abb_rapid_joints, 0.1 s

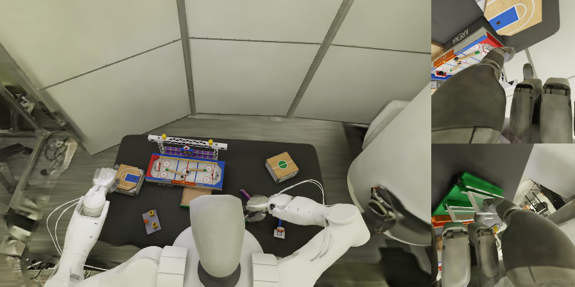R joints 107 -51 -59 104 -88 -19 26, 298 -126 56, -33 37 -87, -75 -66 1, 2, tips -43 -85 190, -41 -92 190, -28 -73 99, -8 -77 94, 10 -84 84. L joints 130 -116 -41 111 -125 5 -1, 407 493 217, 49 13 -86, 84 21 50, 25, tips -49 76 194, -47 108 191, -28 77 99, -7 79 94, 11 85 83. Camera -85 15 1320, 54 2 -84, 7 -100 2
T_ROB_R: MoveAbsJ [107.0,-50.8,-58.9,103.9,-87.7,-19.2,25.8], vmax, fine, tool0;
T_ROB_R: g_MoveTo 2.2;
T_ROB_R: Set_thumb [-42.7,-85.5,190.1];
T_ROB_R: Set_index [-40.5,-92.4,190.0];
T_ROB_R: Set_middle [-28.3,-73.2,99.3];
T_ROB_R: Set_ring [-8.2,-77.1,94.1];
T_ROB_R: Set_little [10.2,-84.5,84.1];
T_ROB_L: MoveAbsJ [130.1,-116.5,-40.5,111.3,-124.7,4.9,-0.6], vmax, fine, tool0;
T_ROB_L: g_MoveTo 25.0;
T_ROB_L: Set_thumb [-48.7,75.6,193.5];
T_ROB_L: Set_index [-47.0,108.4,191.5];
T_ROB_L: Set_middle [-28.2,76.7,99.1];
T_ROB_L: Set_ring [-7.4,79.1,94.0];
T_ROB_L: Set_little [11.2,85.4,83.4];

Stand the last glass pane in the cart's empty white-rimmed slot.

T_ROB_R: MoveAbsJ [106.6,-50.8,-58.8,103.8,-88.2,-20.5,25.6], vmax, fine, tool0;
T_ROB_R: g_MoveTo 0.0;
T_ROB_R: Set_thumb [-42.7,-85.4,190.2];
T_ROB_R: Set_index [-40.5,-92.2,189.9];
T_ROB_L: g_MoveTo 26.5;
T_ROB_L: Set_thumb [-48.6,75.8,193.5];
T_ROB_L: Set_index [-46.8,107.9,191.3];
T_ROB_L: Set_ring [-7.5,79.2,93.9];
